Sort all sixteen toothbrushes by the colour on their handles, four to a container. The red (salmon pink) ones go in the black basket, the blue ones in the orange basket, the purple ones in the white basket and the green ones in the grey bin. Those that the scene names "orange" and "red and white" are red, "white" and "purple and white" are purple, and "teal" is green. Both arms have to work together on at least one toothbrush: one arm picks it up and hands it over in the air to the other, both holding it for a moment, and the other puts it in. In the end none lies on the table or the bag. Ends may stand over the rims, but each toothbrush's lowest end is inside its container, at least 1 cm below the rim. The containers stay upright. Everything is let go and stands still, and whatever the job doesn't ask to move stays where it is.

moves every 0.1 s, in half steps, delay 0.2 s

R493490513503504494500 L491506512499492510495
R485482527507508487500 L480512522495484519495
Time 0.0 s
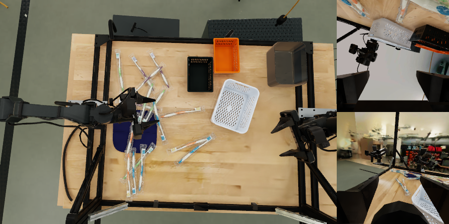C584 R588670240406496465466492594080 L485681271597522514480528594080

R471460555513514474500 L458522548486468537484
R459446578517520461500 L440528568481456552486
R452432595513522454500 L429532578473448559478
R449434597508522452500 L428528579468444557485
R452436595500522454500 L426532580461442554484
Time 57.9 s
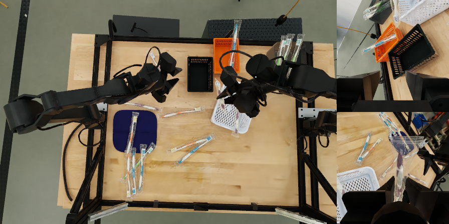C584 R540668276440578482430460560018 L505680307573556538473576440042

R536544450513470438490 L441570551482522583500
R522562474509480458490 L441568551472526577500
R515576489503488477490 L440568549465528572500
R506586506501496493490 L452566541467522555500
R503588510 L464564529472518541500
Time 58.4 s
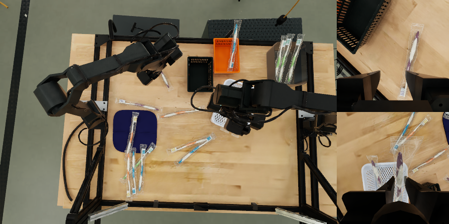C584 R549680264491598482408499539018 L491697319523596516422528444042

R502574508 L484548516486510519500
R501560502 L492532507493504508500
R498536501 L498516501
R498522501 L500506500
R500508500500500500514
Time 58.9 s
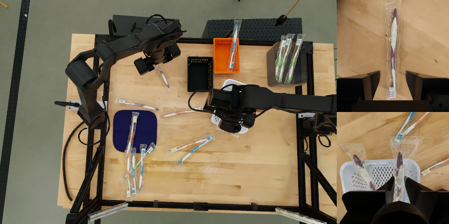C584 R550697266493598483407500538018 L484709324500600499413499451042

R500504500500500500509
R499500498500500500507
hold
hold
hold
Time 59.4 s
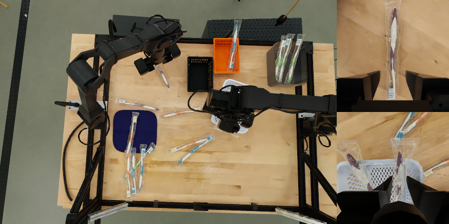C584 R550699266493598483407500538026 L484709324500600498413499451042

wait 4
R503486501 L501510502
R503472505 L500522504
R505438509499506503500 L498538501
R510414510497510506500 L500546500
R522406511491530521522 L500538500
R532412512485550531522 L500524500
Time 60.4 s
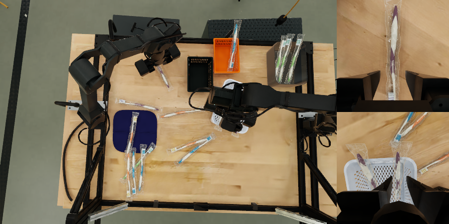C584 R550691267492598483408499539026 L484714324500600498413499451042

R540416514479566539535 L500510500500502500460
R543416515473570545524 L499506498500502500460
R548414517466568549523 L498500501502502499471
R550410516462566551511 L496504497498502501483
R551410517460560552506 L498504497498500501484
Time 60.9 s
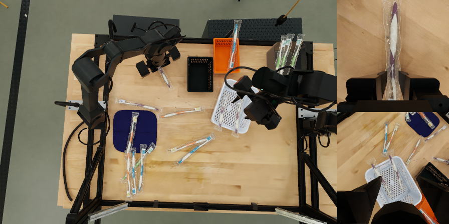C584 R559669270454587481440485579071 L485717325501600499413500451018

R552412515459554550500 L496506497499500503484
R540434510469536538500 L497492499
R526454506478522526500 L496480497
R513478502491510512500 L497454499
R505492502 L499432498
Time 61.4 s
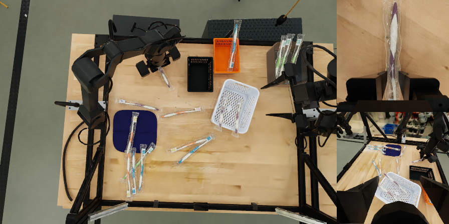C584 R570649274418556489486498599079 L485717325500600499412500452018

L501440502
L498458501
L498482501
L500494500
hold
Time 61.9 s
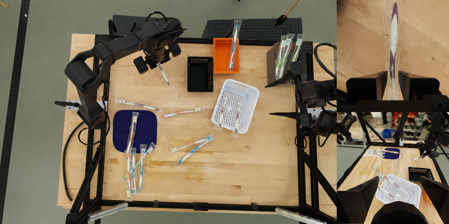C584 R571647274416553491489500599079 L484705324500600498412499452018

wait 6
L503486498501498497490
L508472498502496492490
R485502506508498507495 L528444484507488471490
R471500514517496514495 L549424473511480450490
R440500529534494529483 L569414459511476430490
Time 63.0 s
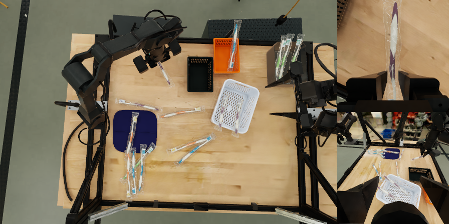C584 R571647274415553491489500599078 L485701324504600500413504450018

R419498543548494542486 L579414453509474417490
R401498553560496549484 L582412450502480409490
R395498554563496552490 L583408447497486408490
R398500550561500551494 L582404445490498409490
R401500548556502547500 L581402443486506409490
